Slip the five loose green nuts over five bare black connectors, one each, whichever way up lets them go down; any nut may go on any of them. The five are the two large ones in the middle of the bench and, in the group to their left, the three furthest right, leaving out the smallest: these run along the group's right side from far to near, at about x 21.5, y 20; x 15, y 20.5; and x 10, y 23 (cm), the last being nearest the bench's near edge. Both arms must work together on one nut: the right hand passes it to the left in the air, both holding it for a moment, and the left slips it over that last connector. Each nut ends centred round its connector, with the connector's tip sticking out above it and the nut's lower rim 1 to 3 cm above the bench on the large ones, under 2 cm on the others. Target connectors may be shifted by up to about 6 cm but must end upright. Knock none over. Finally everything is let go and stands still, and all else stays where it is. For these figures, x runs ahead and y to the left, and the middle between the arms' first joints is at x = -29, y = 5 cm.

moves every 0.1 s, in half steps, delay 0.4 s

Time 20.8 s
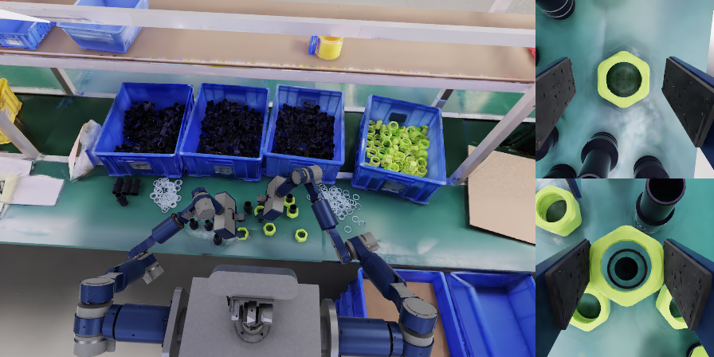C556 R500791404459591506513500599047e571739344 L483798387541591503506501400061e403758343

hold
hold
hold
R502502500 L500512500
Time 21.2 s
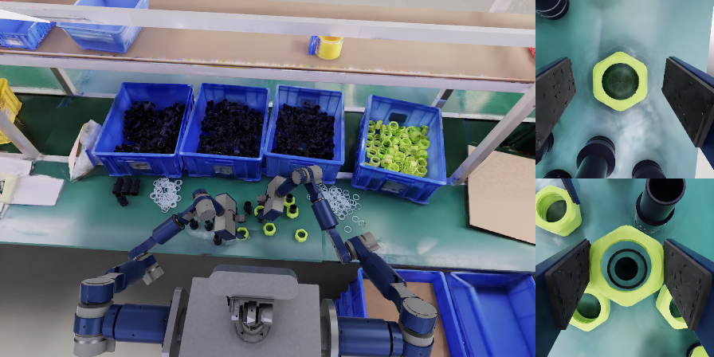C556 R500791404459591506513500599047e571739344 L483799387541591503505501400061e403758342

R502504502 L500524500
R502506502 L500526498
R502506500 L500526498
R502506500 L500528500
R500506500 L500524500
R500506500 L500514500500500500495
R502508500 L500506500500500500495
